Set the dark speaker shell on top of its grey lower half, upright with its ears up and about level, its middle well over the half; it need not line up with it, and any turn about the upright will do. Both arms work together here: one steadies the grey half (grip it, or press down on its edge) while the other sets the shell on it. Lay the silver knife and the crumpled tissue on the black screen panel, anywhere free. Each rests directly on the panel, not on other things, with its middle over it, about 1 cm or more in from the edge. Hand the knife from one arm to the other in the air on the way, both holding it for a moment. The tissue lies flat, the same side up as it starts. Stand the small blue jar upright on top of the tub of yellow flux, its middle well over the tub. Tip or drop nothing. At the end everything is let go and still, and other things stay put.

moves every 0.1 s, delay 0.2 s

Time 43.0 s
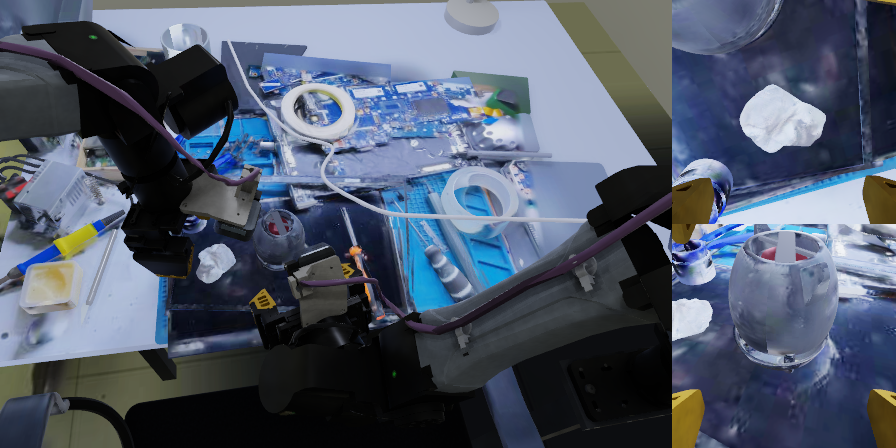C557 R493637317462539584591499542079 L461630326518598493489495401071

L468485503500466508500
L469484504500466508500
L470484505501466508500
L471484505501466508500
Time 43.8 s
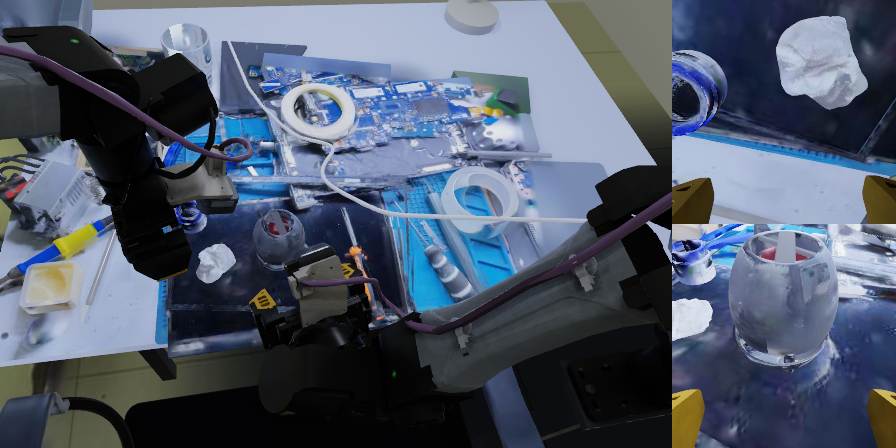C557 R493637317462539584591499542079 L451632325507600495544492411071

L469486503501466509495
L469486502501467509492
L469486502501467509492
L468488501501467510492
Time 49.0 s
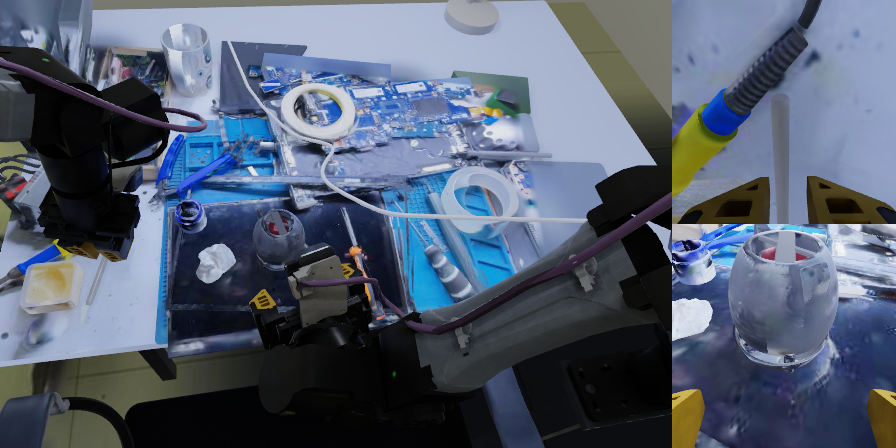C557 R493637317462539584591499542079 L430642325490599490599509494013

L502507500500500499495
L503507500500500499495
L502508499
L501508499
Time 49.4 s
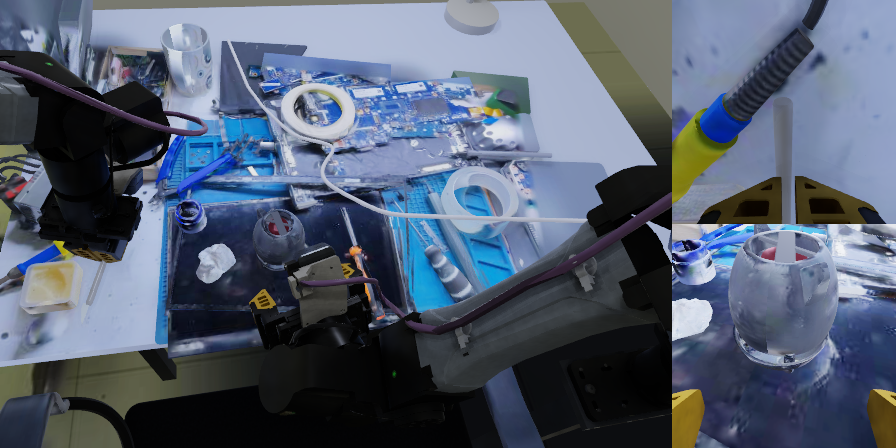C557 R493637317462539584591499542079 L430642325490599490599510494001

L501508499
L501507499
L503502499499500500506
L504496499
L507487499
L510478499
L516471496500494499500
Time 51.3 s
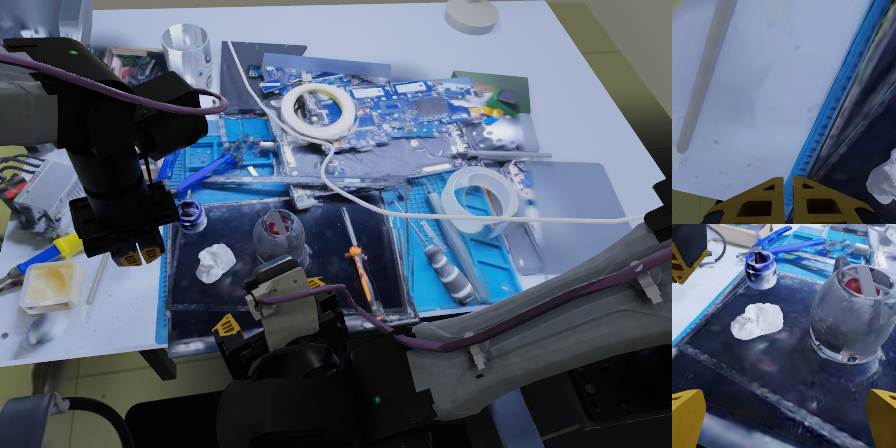C557 R482627304455546576586498552075 L446634319498599490589507546000

R481483483495490496492 L514475492501490495500
R483488488497492496492 L513475493501492495500
R483490491498494497492 L512475494502493495500
R482492493498495499492 L513475494502494495500
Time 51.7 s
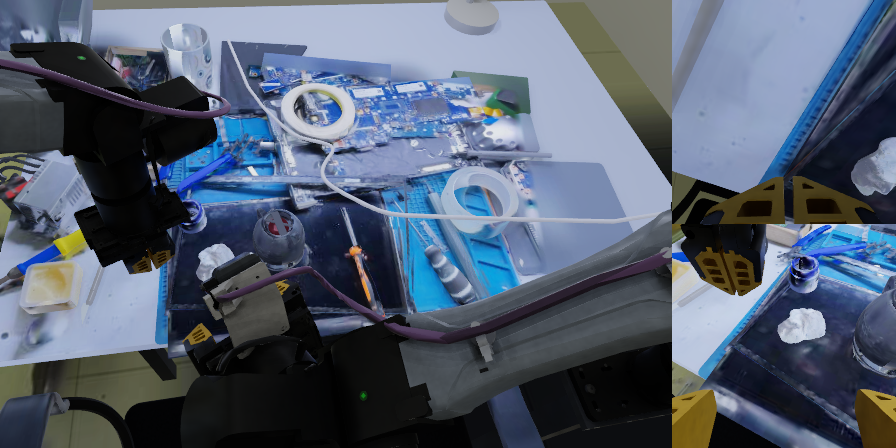C557 R476622300450551570581499558065 L448634318499599490583506555000

R484497495498496498492 L513474494502495495500
R485503496499496497492 L513474495502496494500
R486505496499496497492 L513474496502496494500
R486504497499497497492 L513473496502497494500
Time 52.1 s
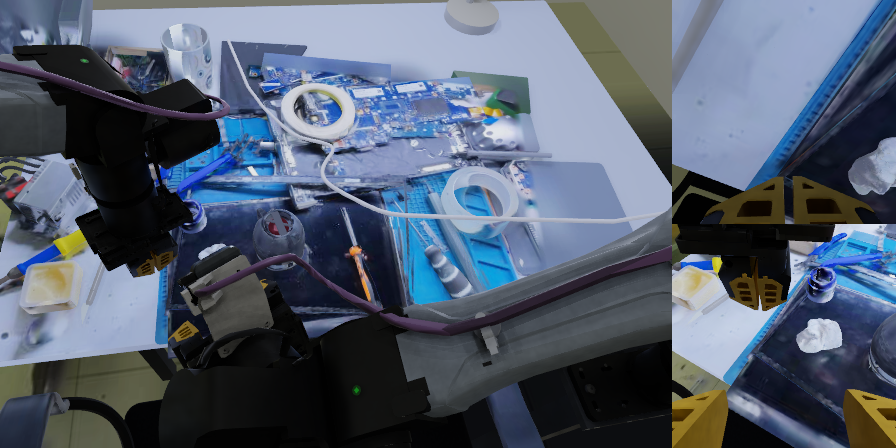C557 R472619298447553567579501561051 L449634317499599490579507561000

R486503498499497498492 L513473496503497494500
R488502499499498498492 L513473496503498494500
R492503500500498498492 L512474496503499494500
R493503501500499498494 L511474497503500494500
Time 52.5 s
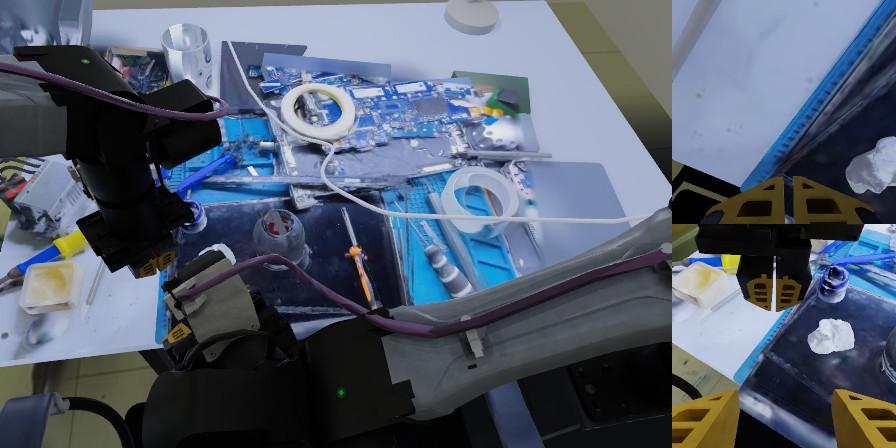C557 R470619297447554566578500563041 L450634317499599490577507563000

R494503501 L511474498503500494500
R494503501 L511474498503501494500
R494503501 L510475498503501494500
R495503501 L506480498502500496500
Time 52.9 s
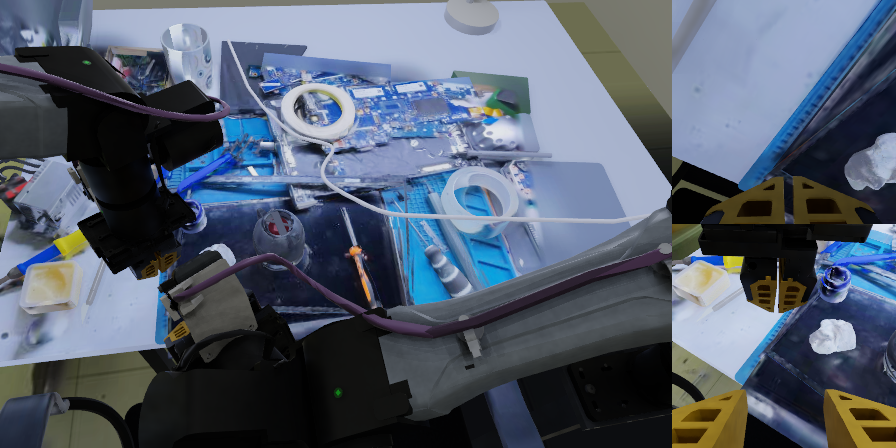C557 R470619297447554565578500563034 L451633316500600490577506564000

R497502501 L501489498
L498499498
L496504497497500502500
L496504497498500502500
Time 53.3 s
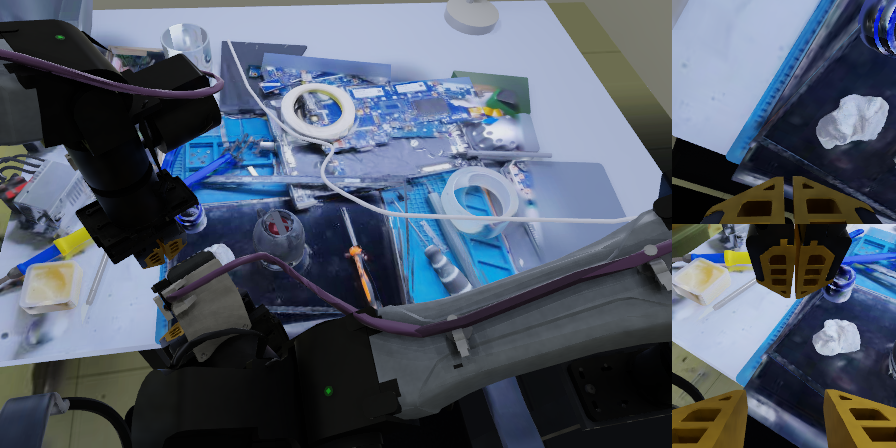C557 R468620298447555565577499563034 L454626316507600494577499564000

L497504498
L498504500
L498504500
L498504500
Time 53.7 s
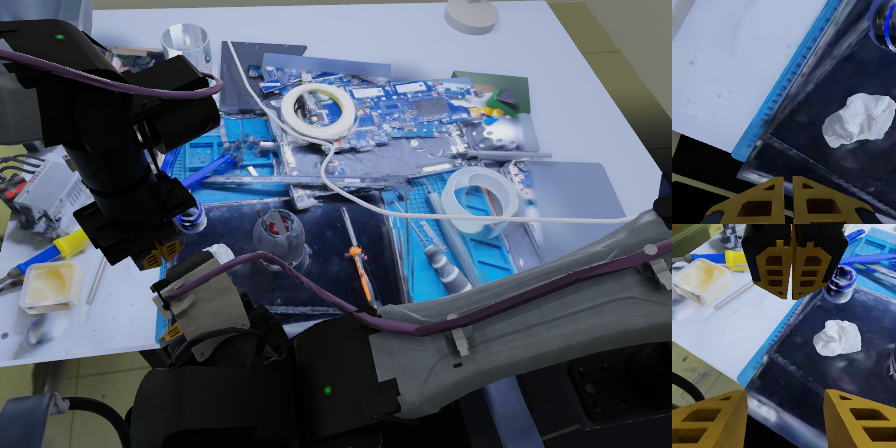C557 R468620298447555565577499564034 L453626316506600493577500564000

L499504500
L499504500
L499504500
L495505502499505502516
L491507504499509503516
L484509507498516504510
L480511509498522505500
L476513513498525506500
L473513515498527507500
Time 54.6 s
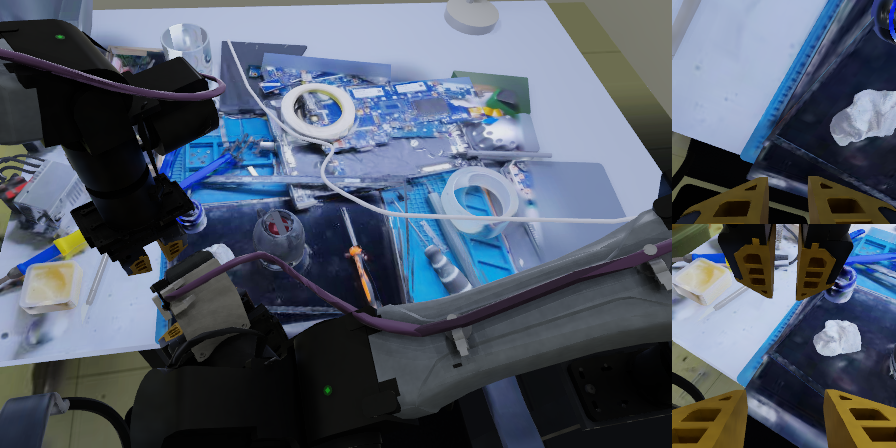C557 R468620298447555565577499564034 L452626315504600491582502557015

L473512516499529507500
L472512516499530507500
L472512516499530508500
L471512516499530508500
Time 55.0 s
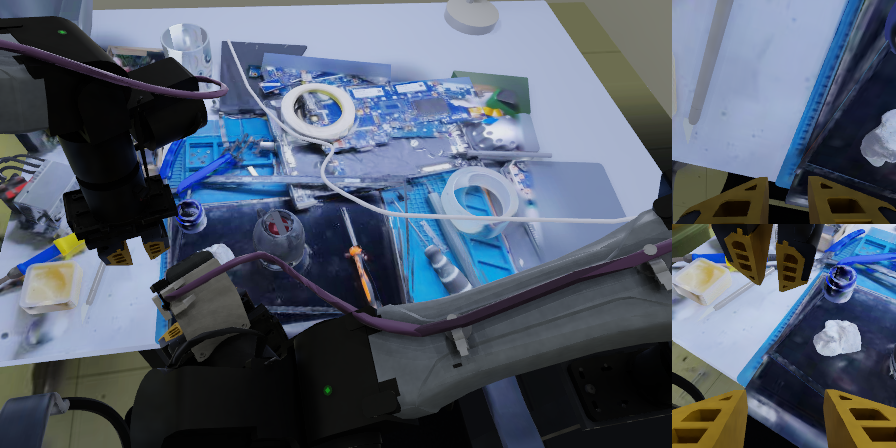C557 R468620298447555565577499564034 L445629318498599488593507536015

L473513516499528508500
L474513514499526507500
L476515512499521506500
L477517510499517506500
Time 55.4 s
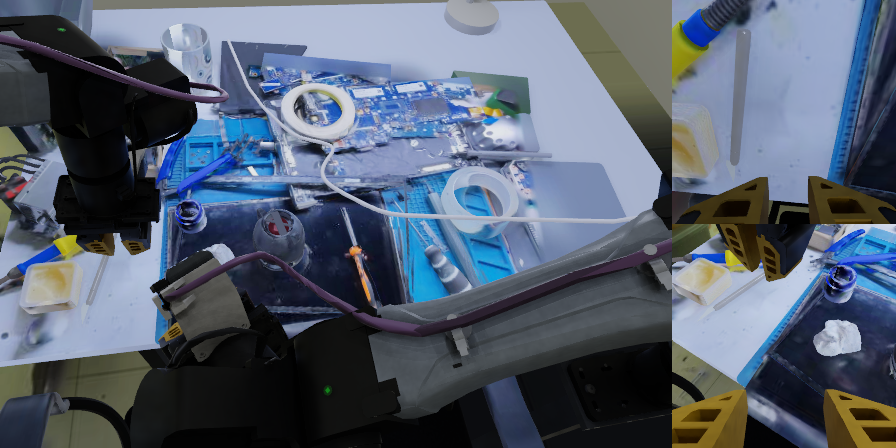C557 R468620298447555565577499564034 L439631322490599489599511512015

L479521507499512506500
L482522506500508504500
L487521507501505503500
L490519509502504502500
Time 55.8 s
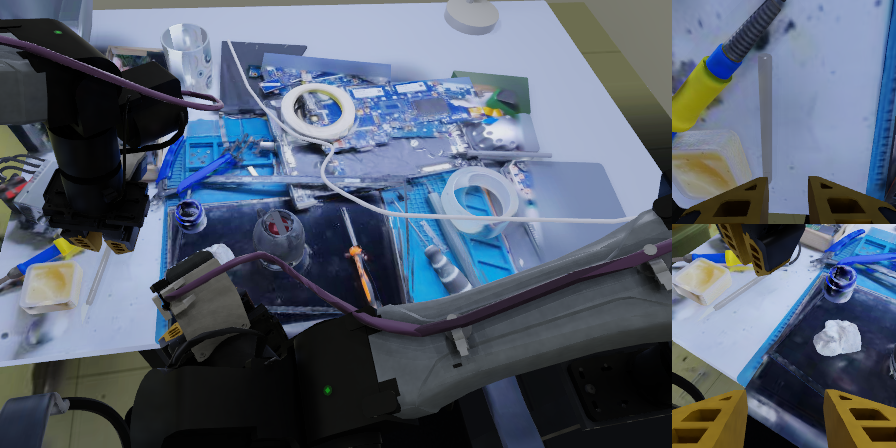C557 R468620298447555565577499564034 L433634323485598488599515497015

L493516511503503501500
L493516510503502501500
L492515509503502501500
L492515509502502501500
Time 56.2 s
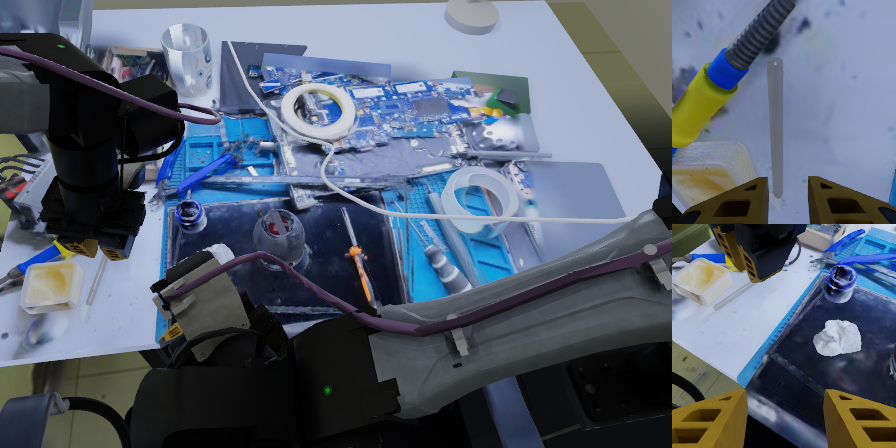C557 R468620298447555565577499564034 L432637323484598488599516495015

L492514510503502501500
L494512510503502501500
L494511509503502501500
L495509508502502501500
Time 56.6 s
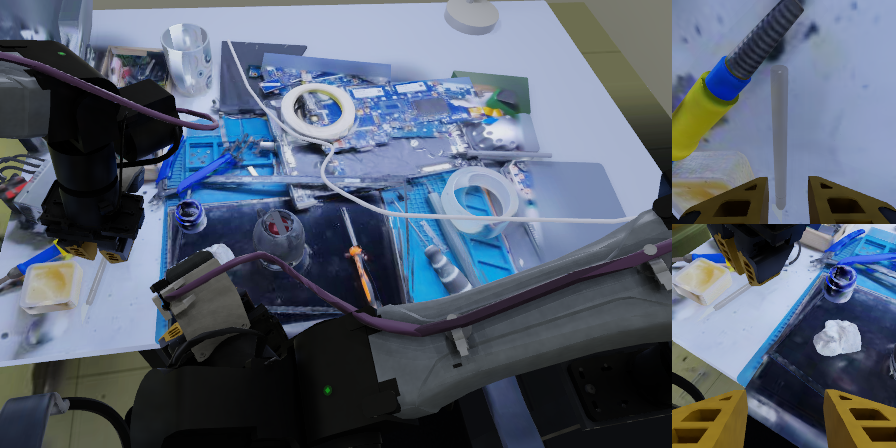C557 R468620298447555565577499564034 L431639323484598488599516495015

L494509508
L494508508
L494508508
L495508506
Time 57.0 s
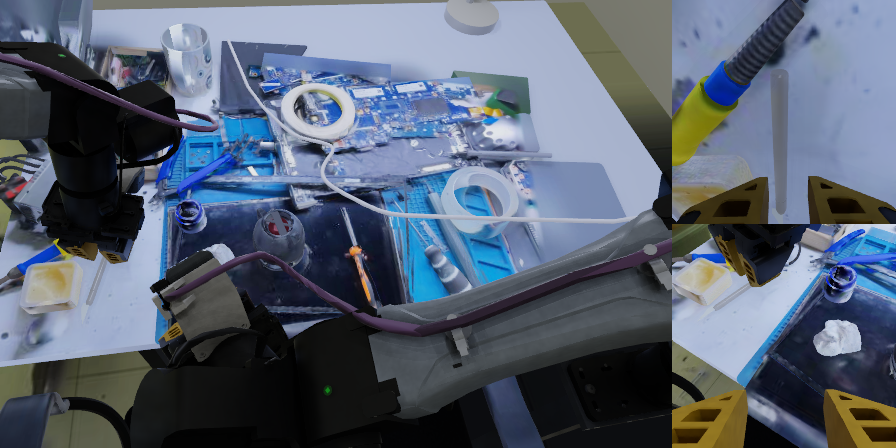C557 R468620298447555565577499564034 L431639324484598489599515495015

L497507504
L499506501
L500503500
hold
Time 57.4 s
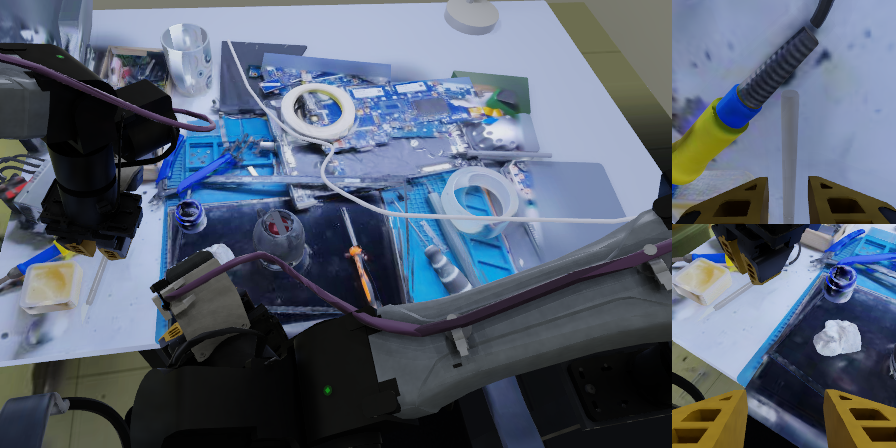C557 R468620298447555565577499564034 L430640325483598490598516494015

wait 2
L500501500
L500503500
L500504500
L500505500
L500505500
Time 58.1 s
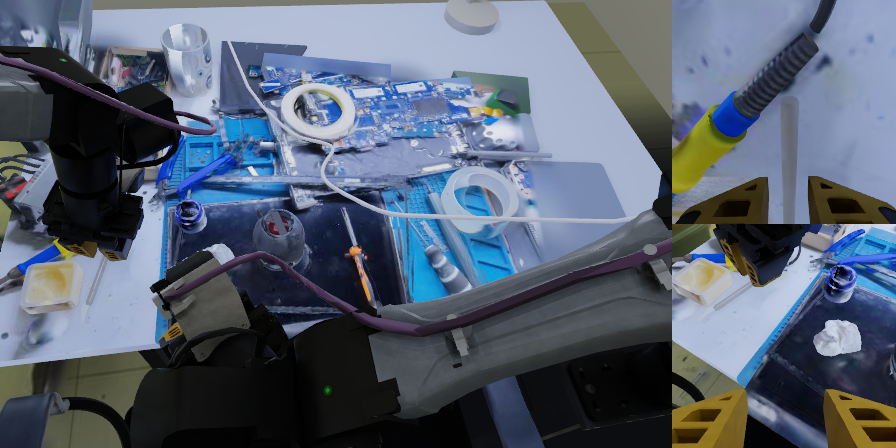C557 R468620298447555565577499564034 L430641326483598490598517494015

L500505500
L501504500
L502503500500500499500
L504502500500500498500
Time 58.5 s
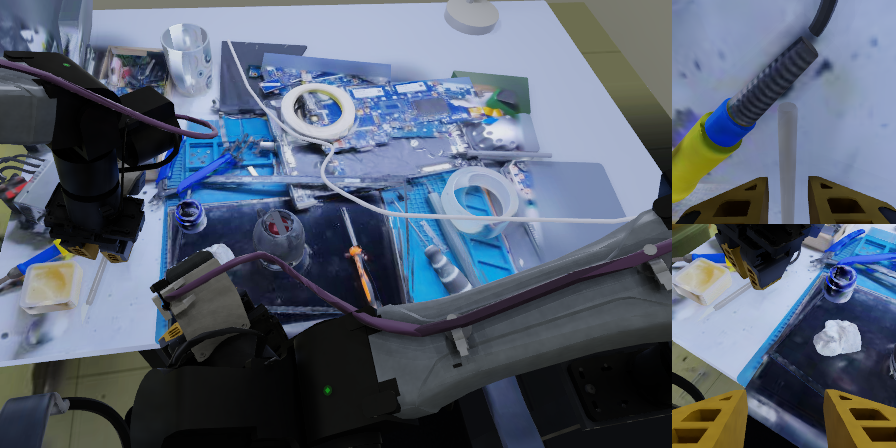C557 R468620298447555565577499564034 L430643325483598490598517494015

L506502500500500497500
L508501499500500495500
L509501498499500492500
L510501497499500490500
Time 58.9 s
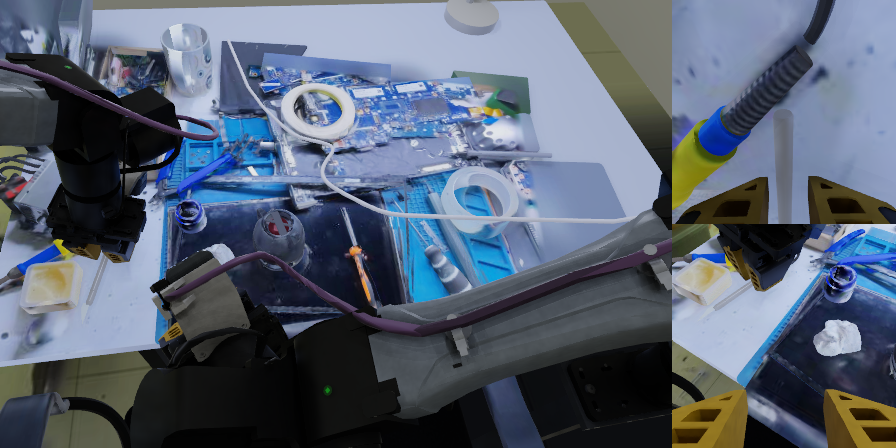C557 R468620298447555565577499564034 L430643326484598491599516494015

L511500498499499489500
L512500497499499488500
L512501497498500487500
L512501498499500488500
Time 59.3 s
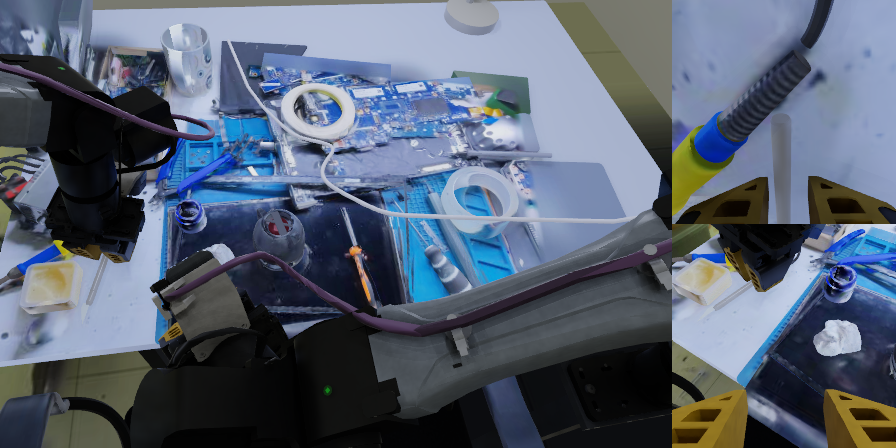C557 R468620298447555565577499564034 L430644326487599491599512494015

L512501498499500490500
L512501498499500492500
L512501497499500493500
L511501496499500493495
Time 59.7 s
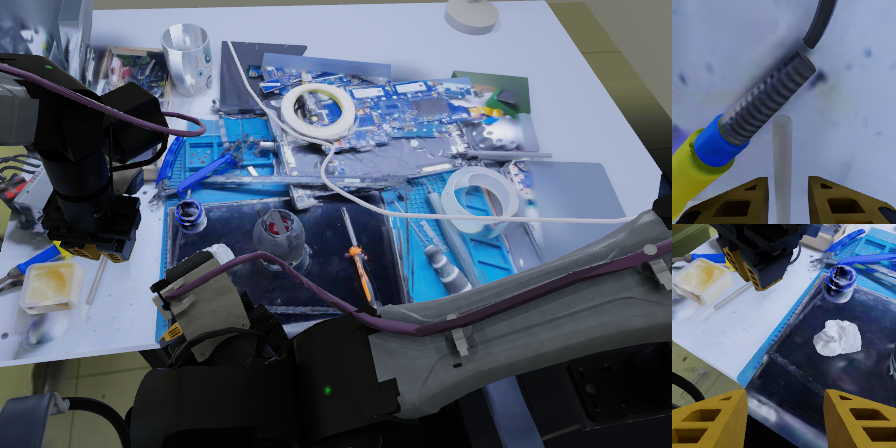C557 R468620298447555565577499564034 L430644326491599491600508494015

L511501496499500493495
L511501497499500493494
L510501497499500494495
L509501497499500495495
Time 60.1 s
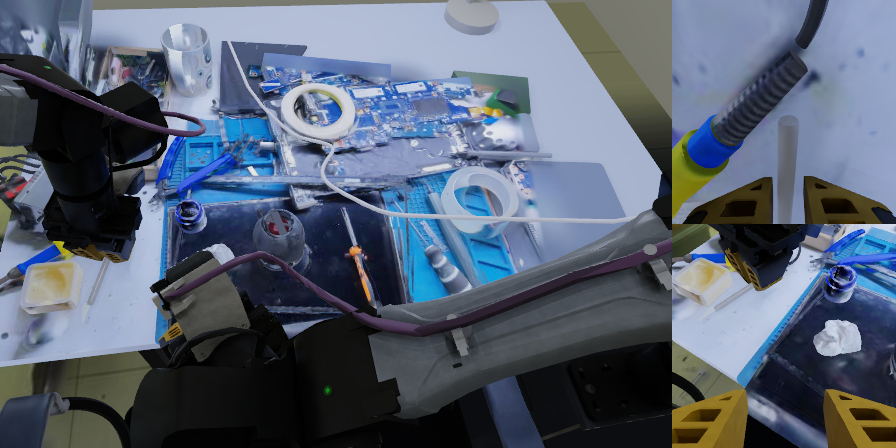C557 R468620298447555565577499564034 L431644326493599491600506494009

L508501498499500495495
L507501497499500496495
L507501497499500496495
L507501497499500496506
